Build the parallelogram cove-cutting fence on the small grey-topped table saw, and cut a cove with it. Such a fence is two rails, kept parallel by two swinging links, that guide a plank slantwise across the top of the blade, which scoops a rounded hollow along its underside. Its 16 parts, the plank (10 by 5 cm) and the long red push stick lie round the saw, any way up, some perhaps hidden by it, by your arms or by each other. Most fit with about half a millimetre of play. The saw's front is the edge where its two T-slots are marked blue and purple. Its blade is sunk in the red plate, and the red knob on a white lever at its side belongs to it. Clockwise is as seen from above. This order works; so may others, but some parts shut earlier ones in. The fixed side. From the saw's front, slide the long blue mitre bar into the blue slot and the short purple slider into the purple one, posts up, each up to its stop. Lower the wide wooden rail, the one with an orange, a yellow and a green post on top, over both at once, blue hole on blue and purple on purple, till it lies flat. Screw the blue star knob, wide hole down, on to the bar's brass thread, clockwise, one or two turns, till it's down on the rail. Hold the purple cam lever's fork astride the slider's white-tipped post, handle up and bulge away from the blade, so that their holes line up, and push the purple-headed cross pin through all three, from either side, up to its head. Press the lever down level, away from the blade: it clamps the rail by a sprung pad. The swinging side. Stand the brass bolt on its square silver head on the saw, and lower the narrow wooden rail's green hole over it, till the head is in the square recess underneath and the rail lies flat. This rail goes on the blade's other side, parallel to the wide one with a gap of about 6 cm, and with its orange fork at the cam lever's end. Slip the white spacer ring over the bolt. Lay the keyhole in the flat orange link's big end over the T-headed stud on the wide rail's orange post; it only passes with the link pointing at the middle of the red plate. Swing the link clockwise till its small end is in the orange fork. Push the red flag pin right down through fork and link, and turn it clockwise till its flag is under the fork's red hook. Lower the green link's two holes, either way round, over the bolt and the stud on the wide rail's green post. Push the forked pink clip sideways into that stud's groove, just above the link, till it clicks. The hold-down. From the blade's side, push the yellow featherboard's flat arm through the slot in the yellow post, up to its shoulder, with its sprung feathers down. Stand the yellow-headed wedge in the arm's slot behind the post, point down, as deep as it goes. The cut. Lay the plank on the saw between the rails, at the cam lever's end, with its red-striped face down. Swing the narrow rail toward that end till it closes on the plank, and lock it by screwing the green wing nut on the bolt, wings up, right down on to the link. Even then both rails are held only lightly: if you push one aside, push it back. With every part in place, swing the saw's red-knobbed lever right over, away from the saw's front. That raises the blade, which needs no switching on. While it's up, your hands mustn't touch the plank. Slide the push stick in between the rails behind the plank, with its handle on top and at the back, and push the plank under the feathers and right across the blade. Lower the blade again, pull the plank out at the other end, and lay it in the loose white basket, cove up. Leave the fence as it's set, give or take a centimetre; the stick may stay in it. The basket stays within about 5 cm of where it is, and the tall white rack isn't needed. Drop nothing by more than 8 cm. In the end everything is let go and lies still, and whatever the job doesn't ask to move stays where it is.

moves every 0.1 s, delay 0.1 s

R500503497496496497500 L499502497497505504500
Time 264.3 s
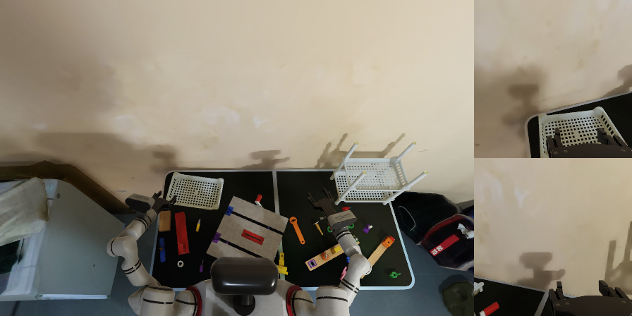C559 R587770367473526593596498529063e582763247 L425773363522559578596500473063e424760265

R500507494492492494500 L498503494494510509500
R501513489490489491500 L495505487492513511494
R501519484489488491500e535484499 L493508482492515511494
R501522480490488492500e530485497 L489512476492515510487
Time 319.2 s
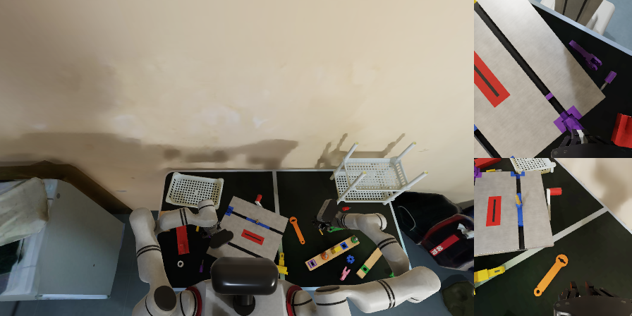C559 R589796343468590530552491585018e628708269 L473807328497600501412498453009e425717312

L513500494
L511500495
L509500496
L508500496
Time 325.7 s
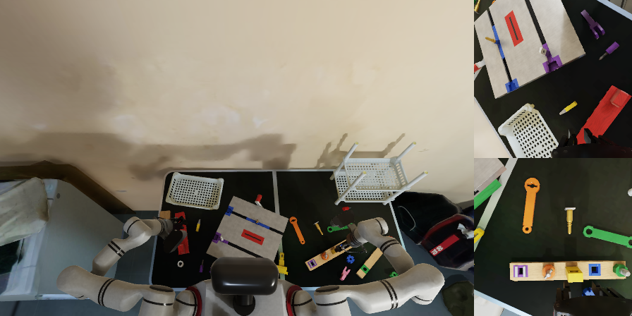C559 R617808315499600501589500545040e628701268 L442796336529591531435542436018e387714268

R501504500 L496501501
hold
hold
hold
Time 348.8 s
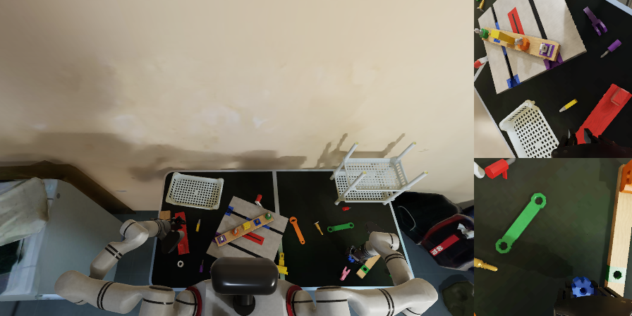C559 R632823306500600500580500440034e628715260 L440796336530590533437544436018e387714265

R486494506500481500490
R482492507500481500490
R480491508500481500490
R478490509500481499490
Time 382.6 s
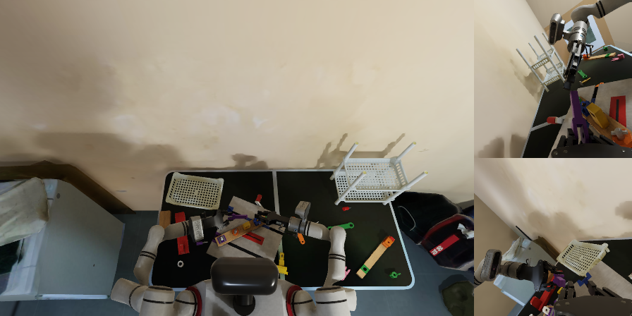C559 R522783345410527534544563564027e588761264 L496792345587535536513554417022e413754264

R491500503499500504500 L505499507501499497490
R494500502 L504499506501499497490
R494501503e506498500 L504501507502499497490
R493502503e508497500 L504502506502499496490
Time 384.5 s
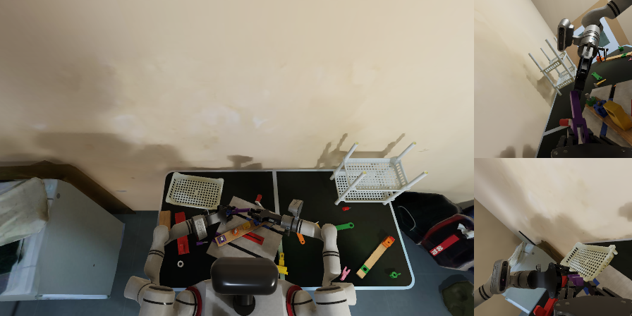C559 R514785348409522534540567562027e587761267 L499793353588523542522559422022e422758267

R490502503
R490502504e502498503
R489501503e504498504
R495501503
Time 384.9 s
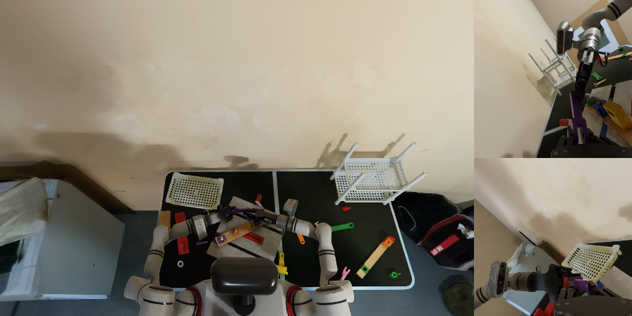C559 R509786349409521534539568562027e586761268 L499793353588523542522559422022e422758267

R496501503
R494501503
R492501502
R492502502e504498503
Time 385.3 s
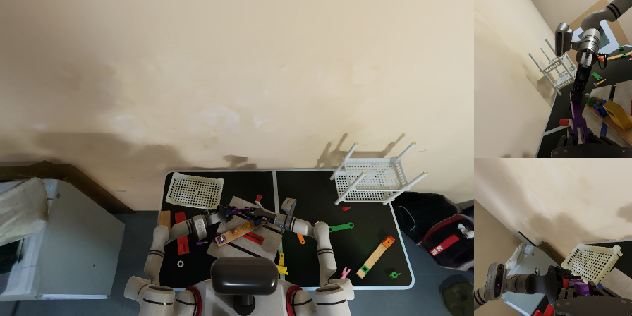C559 R508787351409522535540568562027e586761269 L499793353588523542522559422022e422758267

R495501501500500500473e505497503
R500500502501500500473
R500499501501500500484
R500500501500500500487
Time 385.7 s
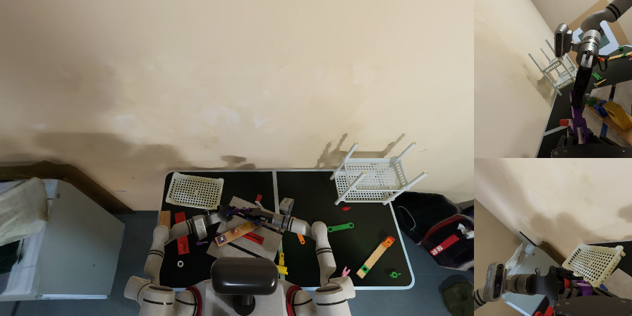C559 R506787351408521534539568562013e587760270 L499793353588523542522559422022e422758267

R500500501500500500487
R500500501500500500487
hold
hold
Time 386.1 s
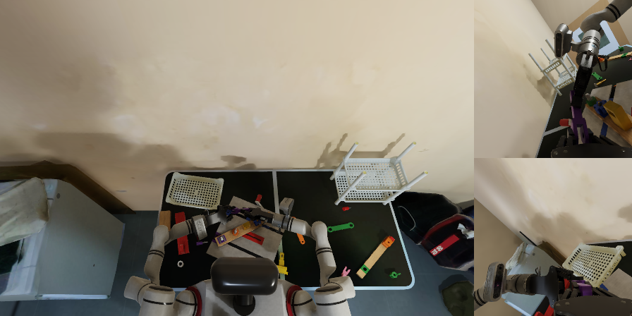C559 R506787351408521534539568562013e587760270 L499793353588523543522559422022e422758267

hold
hold
L500500500500500499514
L500500500500500499512
L500500499500500500510
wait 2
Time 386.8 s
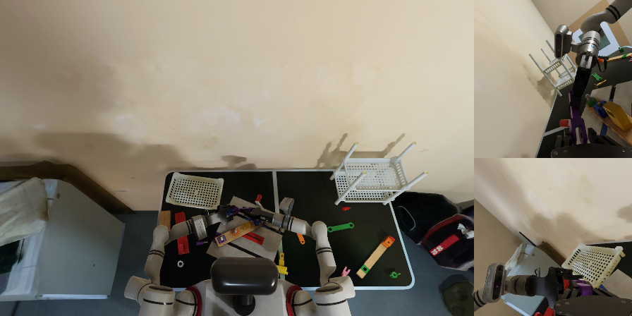C559 R506787351409521535539568562014e587760270 L499793353588522542523558422032e422758267

hold
hold
L494499498
L487497495
L484496494
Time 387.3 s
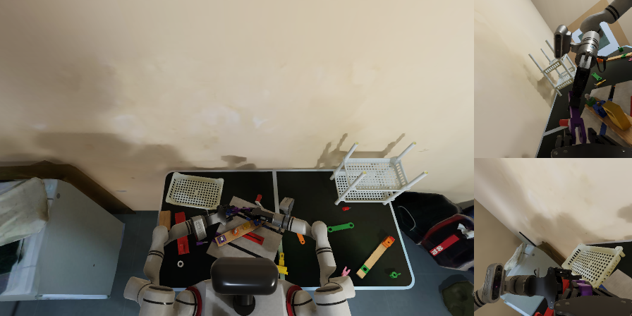C559 R506787351409521535539568562014e587760270 L498793352588523542523559422032e421758266

L486496495
L489497495
L491497496
L493498498
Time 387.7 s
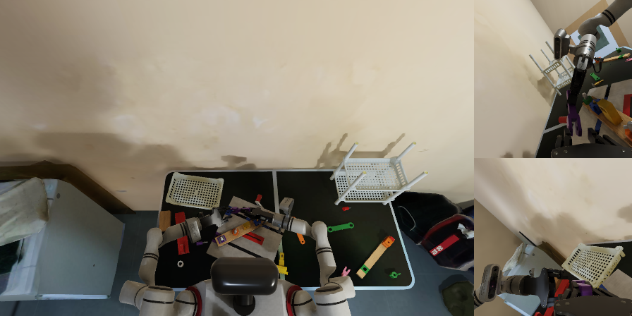C559 R506787351409521534539568562014e587760270 L493792349588523542523558422032e419757264

L494498499
L494498498
L493498497
L493497497
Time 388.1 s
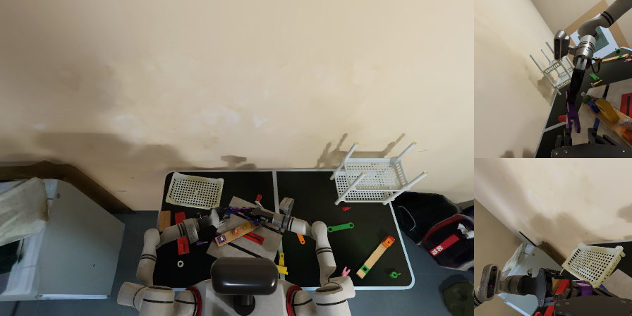C559 R506787351409521534539568562014e587760270 L491791348588523542523558422032e418757263

L495498499
L498499500
hold
hold
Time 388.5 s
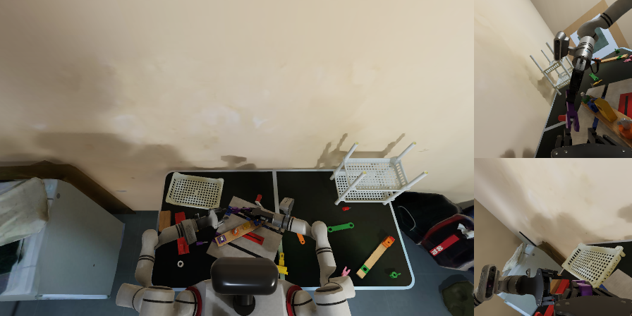C559 R506787351408521534539568562014e588760271 L489791348588523542523558422032e416756262

hold
R505496505502500493490 L491497497499500501500
R509492510504500486490 L482496493498500502500
R520491516506500483490 L475498489493500506500
R528494516506500483490 L474500487488499510500
R534496514505500485490 L472504485487499514500
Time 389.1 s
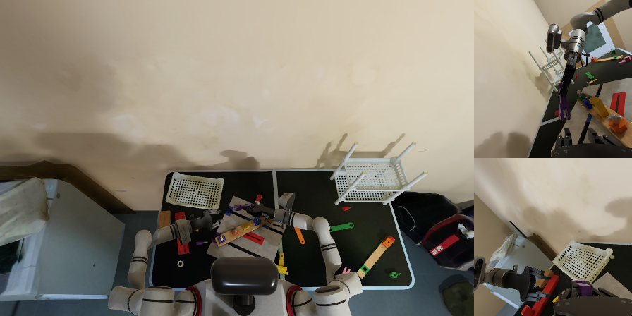C559 R510784355413535535549557565013e594756273 L483789344586530540520552417032e411752259

R534496511504499486490 L470508484488499514500
R535498508503499487490 L470512483488499514500
R535498507504498489490 L471514483488498513500
R536500504503498490490 L472515483489498513496e485482498
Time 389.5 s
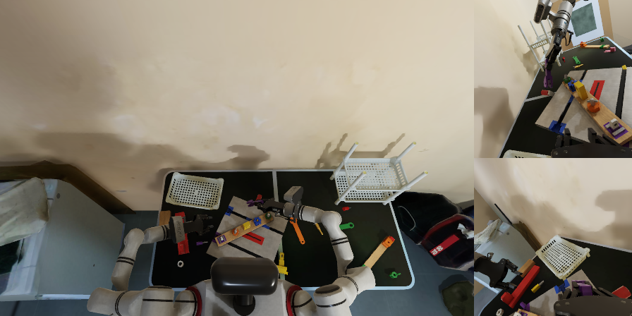C559 R524783359420548536558543569014e602750277 L472793337578552534515538409032e400743257

R535500503502499490490 L473516483489498513500
R535501501502499490490 L475518483489498513500
R535501500502499490490 L476520483489497513500
R535502498501499491490 L478522484489497514500
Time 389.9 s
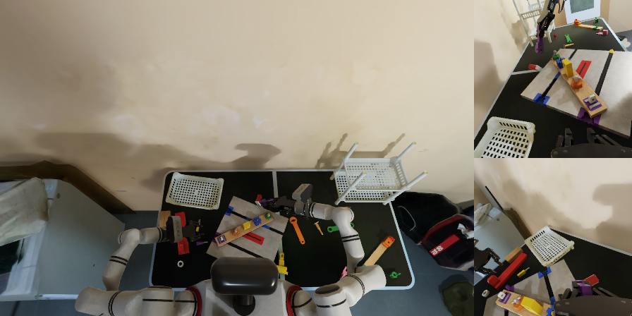C559 R537784360427558536561532572014e608744278 L461799330567570527514524404029e395735257

R536503497501498491490 L479523485489497514500
R536504495501498491490 L483523488489496514500
R536504495501499491490 L486524490489496514500
R535505493501499492490 L492524493490497515500
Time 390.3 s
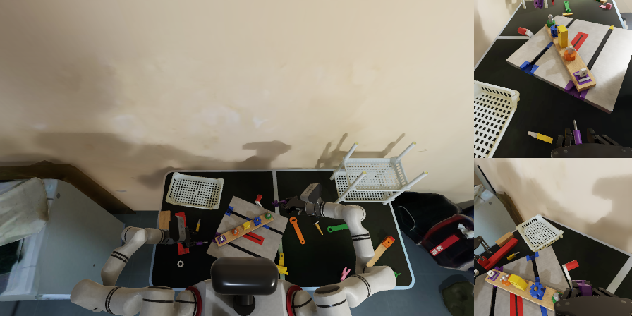C559 R551785359434566535562522575014e613739277 L454809324551585517518509402029e392731262

R535506492501499492490 L495525495491497515500
R534507491500498491490 L502522499495499510500e512512521
R534506490500498491490 L505520501497500505500
R534506489500498491490 L504512500
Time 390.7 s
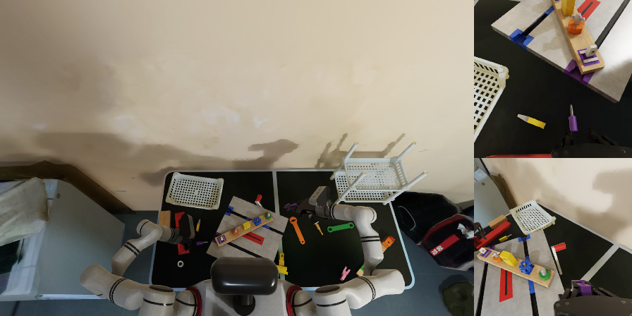C559 R564788356441573535562513578014e617735275 L452819322535593508521501402029e395732271

R534508488500498491490 L502504500
R533509487500498490490
R530509486500498490490
R519505491500498493490
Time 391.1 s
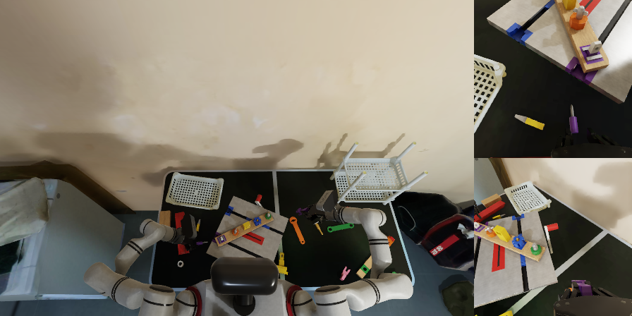C559 R577791351450580533560505580013e620731271 L452821322534594507521500402029e396734272

R515505492500498494490
R514506491501498493490
R515507490500498493490
R513505493500499495490
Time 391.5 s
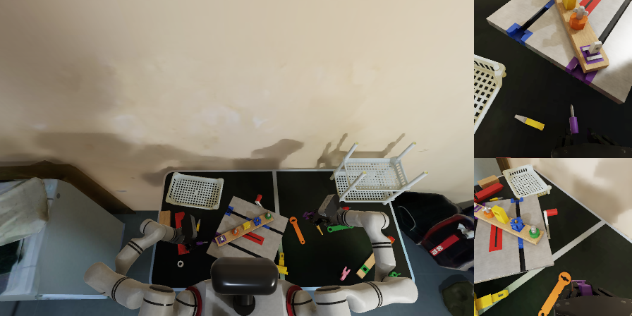C559 R583793347457584532557498582013e621729269 L453821322534594507521500402029e396734272

R508502496500499497490
R506503496500499496490
R505504495500499495490
R505504495500498495490
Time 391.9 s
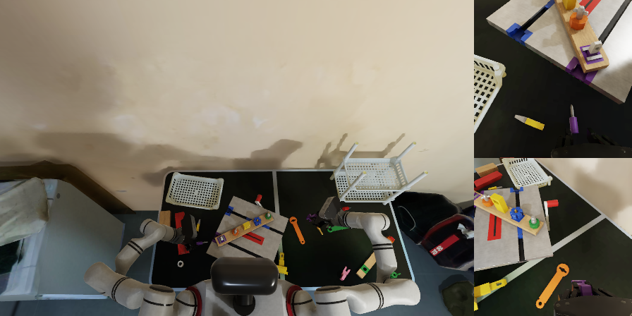C559 R586795345461587531555495583013e622728267 L453821322534594507521500402029e396734272

R505504496500498495490
R505503497500499495490
R505503497500499496490
R503502499
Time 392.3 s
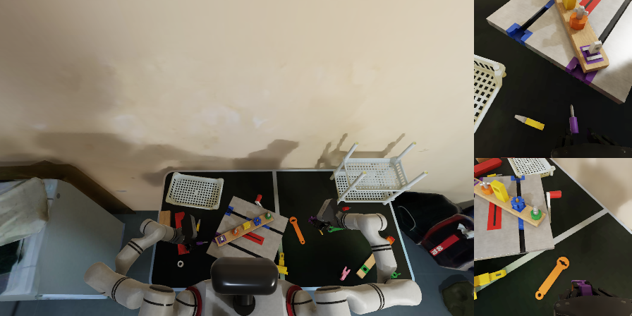C559 R588796344466589530553492584013e623728267 L453821322534594507521500402029e396734272

R502500500
hold
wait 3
L503507501
L505513501500499500500
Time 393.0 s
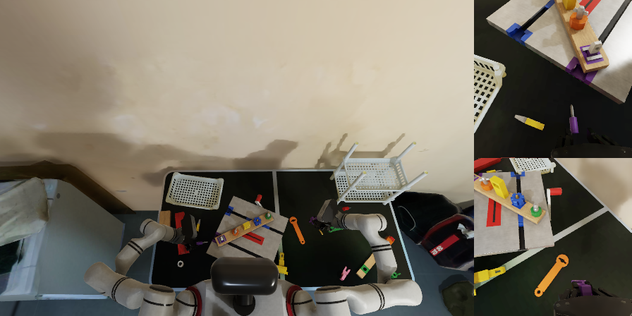C559 R588797343467590530552491585013e623727266 L453821322534594507521500402029e397734272

L504510500
L503508501
L503509501
L504509500
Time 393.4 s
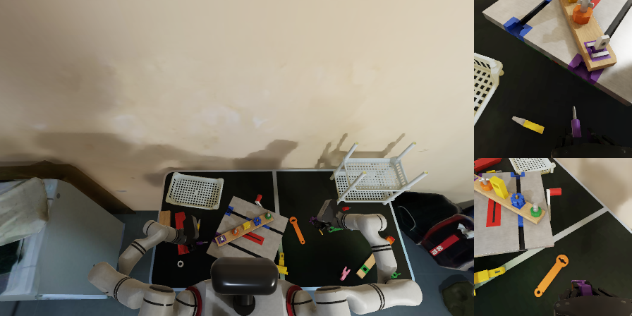C559 R588797343467590530553491585013e623727266 L454826323534594507522500403029e398737272

L503505501
L502505501
L503506501
L503506500
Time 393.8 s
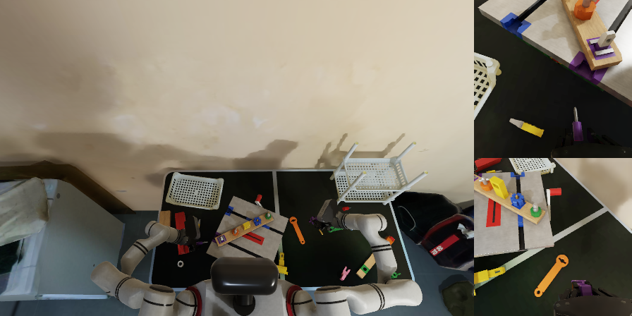C559 R588797343467590530553491585013e623727266 L455828323534594507522500403029e400738273

L503506501
L502504501
L501502501500500500471
L500500501500500500471
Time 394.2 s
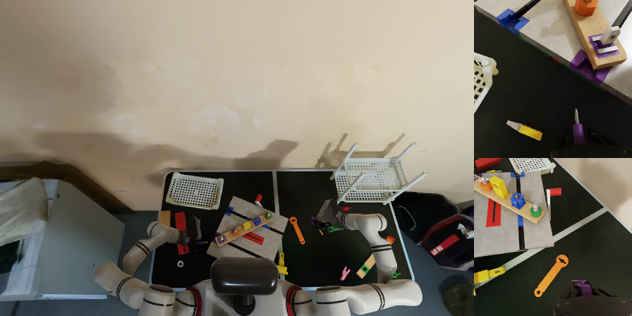C559 R588797343467590530553491585013e623727266 L456830323534594507522499403023e401740273

L500500500501500500483
L501500500501500500488
L501500499500500500488
L500500500500500500488
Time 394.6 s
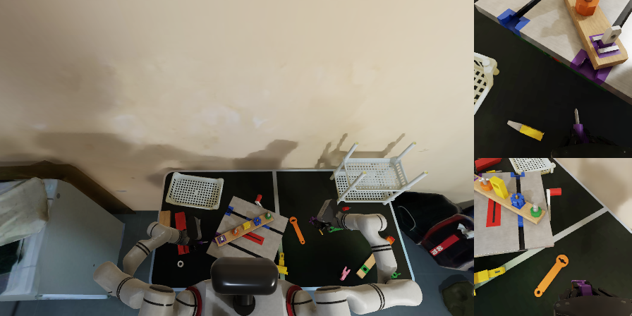C559 R588797343467590530553491585013e623727267 L456830323534594508522500403013e400739273

L500499500
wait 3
R493493498498494498490 L500489500
R486487497497488496490 L500478500
R476482498497486496490 L502474507495497496490
R471483496497488496490 L504476514491495492490
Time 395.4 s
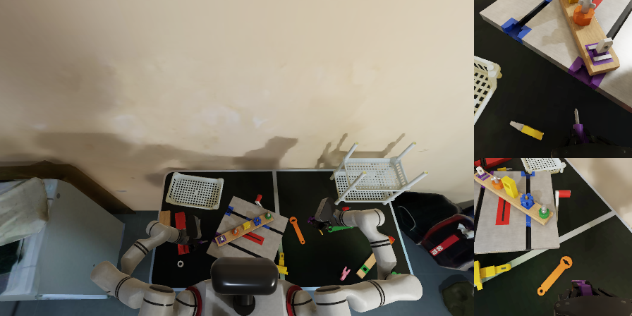C559 R585793342467591524544492590014e623725271 L456825323535593507523498403013e400737274

R468484496497490497490 L507476520488493490490
R469486495498491498490 L511475518486493489490
R469486495498491498490 L513474513486493489490
R469487495498491498490 L515475506485493489490
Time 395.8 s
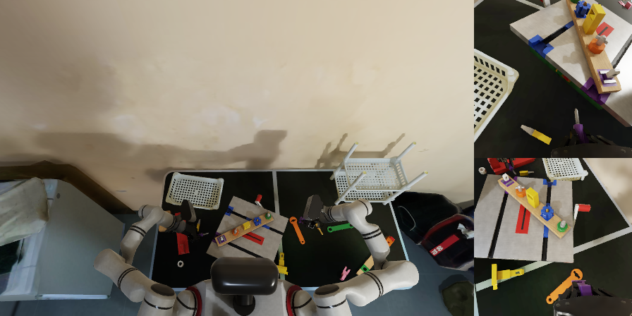C559 R572787340468593517531494595014e621721280 L458816329548588495531478407013e402734284

R467488496498492498490 L514477495484494490490
R466489495498493498490 L514478488485494490490
R466489495498492499490 L513483479484494491490
R466489495499492499490 L511486474483494491490
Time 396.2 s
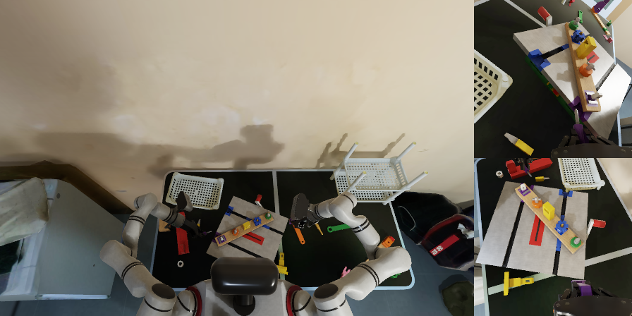C559 R560783338469594511522496598013e617719290 L463807327561577482534454418013e406733291

R466490494498493499490 L512491472483495491490
R466491494498492499490 L512495473483496492490
R466491495498493499490 L514501484487497495490
R466492495498493499490 L516504496493499497490
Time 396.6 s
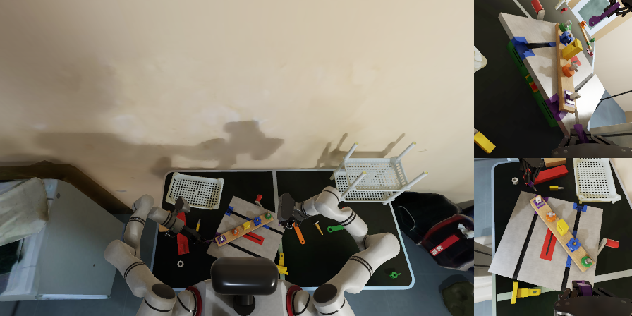C559 R546779336469595506512498599014e610717299 L468804317570564470533433434013e408735292

R465492495499493499490 L512502501497500498490
R465493494498493499490 L505500500
R465493494498493500490
R465494494498493500490
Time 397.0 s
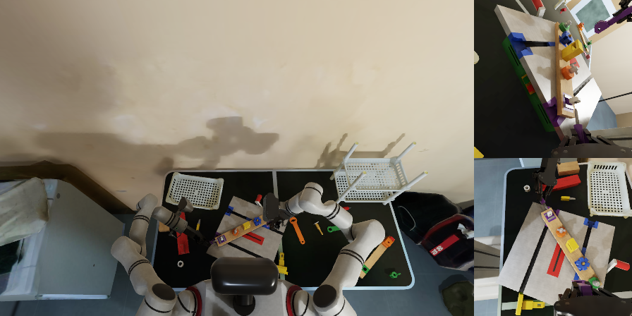C559 R533776333470595501504500600013e600715308 L471805317572562468532429437013e412736294

R466495494498493499490
R466495494498493499490
R465496494498493499490
R465497493498493500490
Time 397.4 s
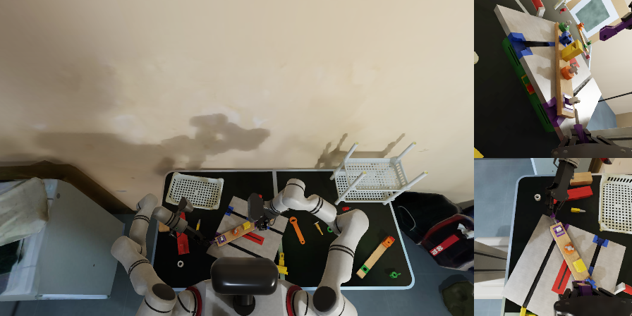C559 R519773331471596496495503600013e588713315 L471805316572561468532429437013e412736294

R465498493498493500490
R465499494498493500490
R464500494498492500490
R464501494498492500490
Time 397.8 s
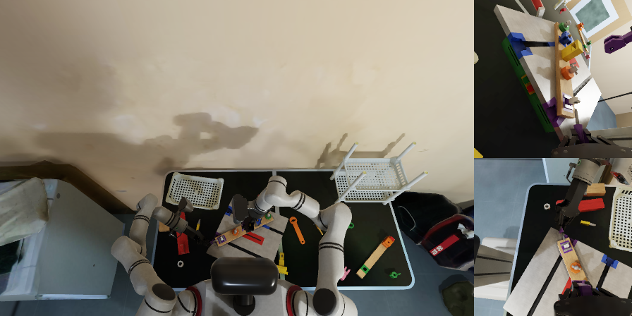C559 R506773328471595490485506599013e575712319 L471805316572561468532429437013e412736294

R465504493498491500490
R465506493498491500490e460501501
R466510493497490500490e459502499
R470512493496489500490
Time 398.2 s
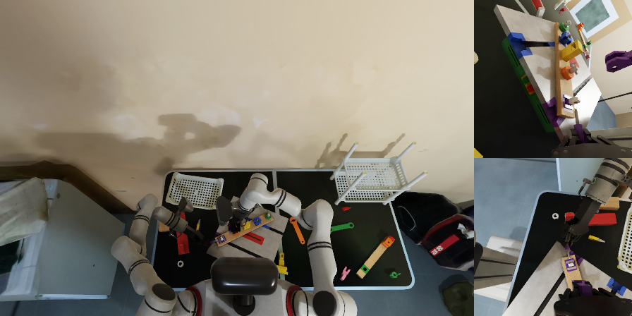C559 R492774326472595484473508596014e561711319 L471805316572561468532429437013e412736294

R481509495498494500490
R487511495498494500490
R491515497498493500490
R491516497497494500490
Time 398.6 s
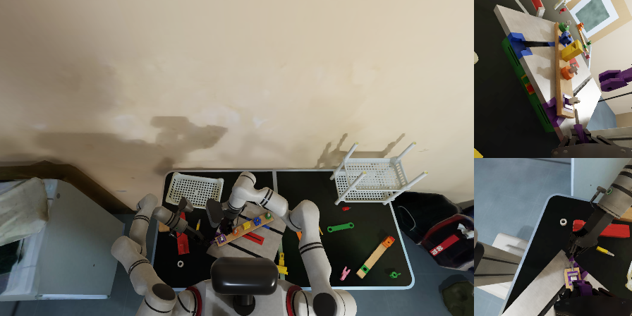C559 R485779325474594478462511592014e551711318 L471805316572561468532429437013e412736294

R493513497498495500490
R495507497499497500490
R498506498
R499507500
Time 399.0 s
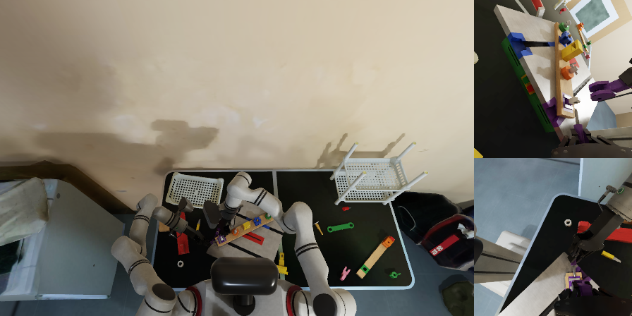C559 R482783324475593474457513589013e547712317 L471805316572561468532429437013e412736294

R500509500
R501509500
R501509499
R501509499499499499490
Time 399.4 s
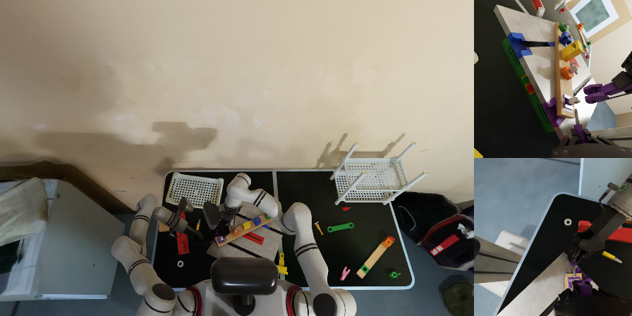C559 R482785324475593474457513589013e546713316 L471805316572561468532429437014e412736294

R501506499
R500502499
hold
hold
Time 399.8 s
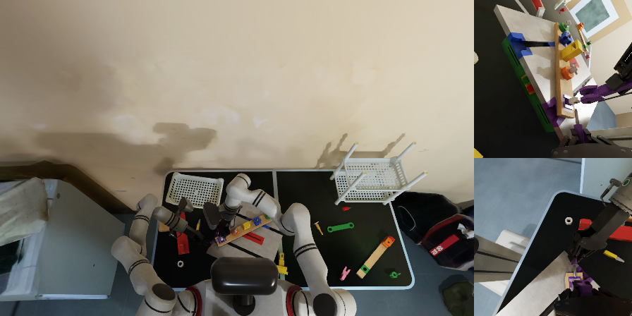C559 R482787324475593473456514589013e546714316 L471805316572561468532429437014e412736294

hold
R500503500 L501500499501500499490
R501505500501499499490
R501506500
R500505500
R501506500
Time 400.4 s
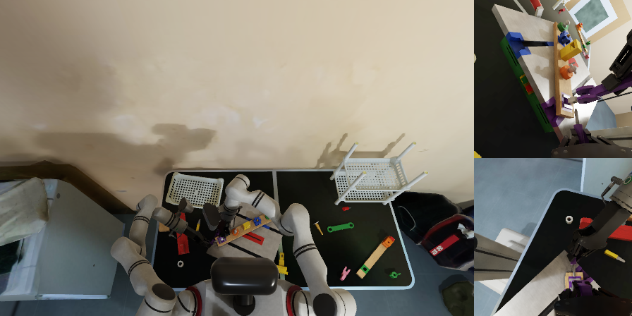C559 R482788324476593474455514588013e545714316 L471805316572561468531429437014e412737294

R501506500
R501507500
R500508500
R501506501
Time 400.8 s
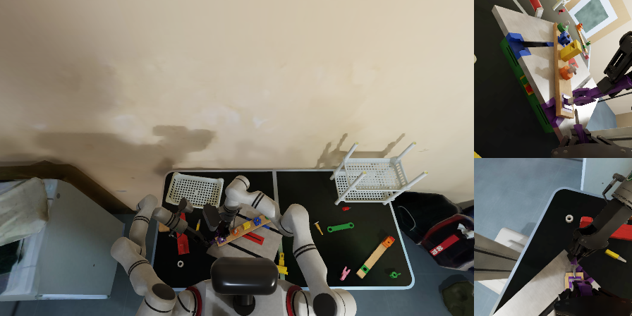C559 R482791324476593474455513588013e545715316 L472805316573561468531429436014e412737294

R501506501
R501507500
R501506500
R501504500
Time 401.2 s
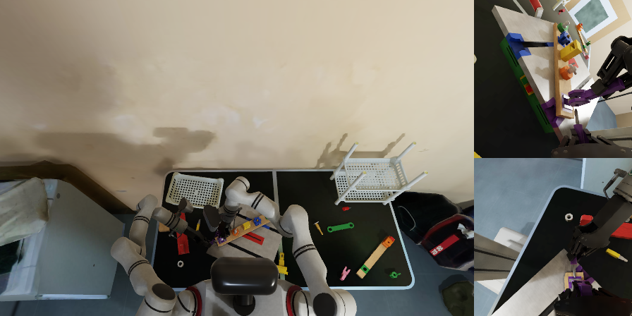C559 R482793324476593474455514588013e545716315 L472805316573561468531429436014e412737294

R500504500
R501503500
R501502500
hold
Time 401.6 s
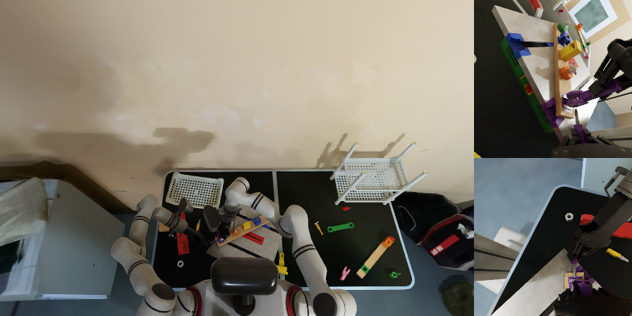C559 R482794324476593474455514588013e545717315 L472805316573561468531429436014e412737294

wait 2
L502500501500500499490
L504500502
L505500502
L506500502
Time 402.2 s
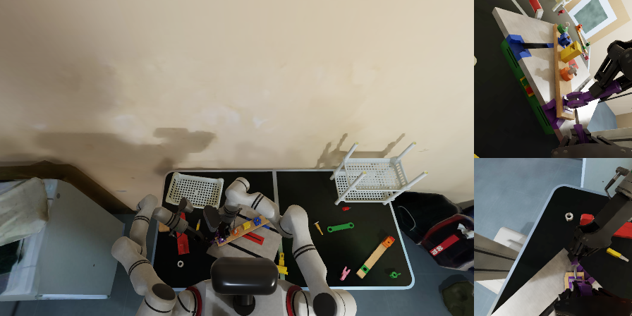C559 R482794324476593474456514589013e545717315 L472805317573561468531429436014e412737294

L506500502
L506500502
L505500502
L505500502
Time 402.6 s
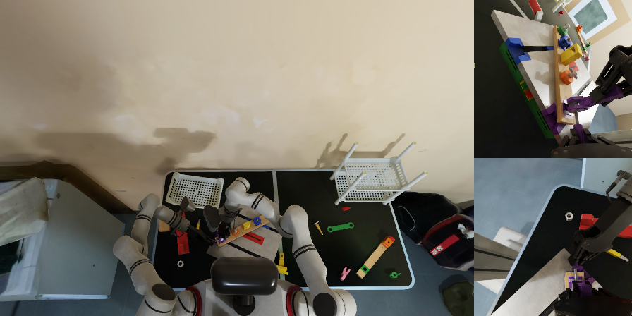C559 R482794324476593474456514589013e545717315 L474805318573561468531430436014e413737295

L506500502
L506500502
L506500502
L507500502
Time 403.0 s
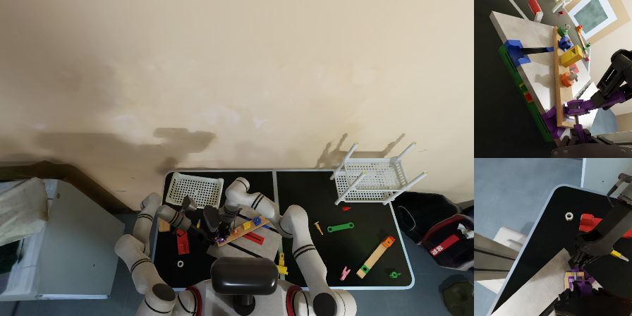C559 R482794324476593474456514589013e545717315 L475805318573561468531429436014e415737296

L508500503
L500500500
L500500500
hold
